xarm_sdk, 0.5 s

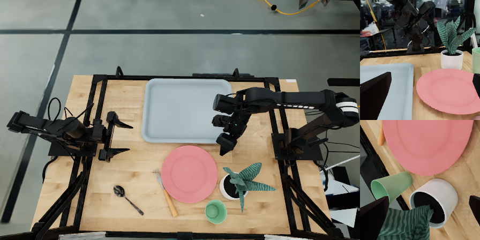R -50 -151 177, -55 24 -80, 64 -49 -59, 80. L -24 219 199, -6 -100 -3, -100 6 -7, 80. Camera -266 24 925, 40 0 -91, 2 -100 0
right.set_servo_cartesian([-50.4, -151.1, 177.3, -143.5, 6.8, 57.8])
right.set_gripper_position(850)
left.set_servo_cartesian([-24.2, 219.2, 198.9, -110.6, -85.5, -162.7])
left.set_gripper_position(850)

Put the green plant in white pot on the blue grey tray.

right.set_servo_cartesian([-84.0, -194.0, 134.9, -165.6, 55.6, 25.4])
